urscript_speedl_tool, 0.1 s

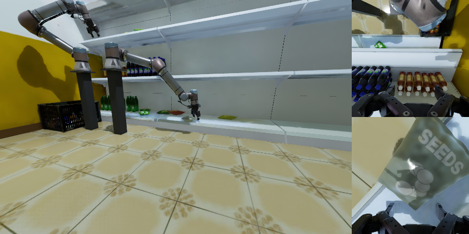R 222 347 1377, 13 99 6, -38 0 93, 87. L -937 -572 1696, 15 88 44, -94 -1 35, 87. Camera -608, 0 23 97, 100 0 0

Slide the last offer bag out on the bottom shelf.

speedl(in_tool([0.012, 0.000, 0.001, 0.00, 0.00, 0.00]), a=5) # right
rq_move(1) # right
speedl(in_tool([0.000, 0.000, 0.000, 0.00, 0.00, 0.00]), a=5) # left
rq_move(0) # left
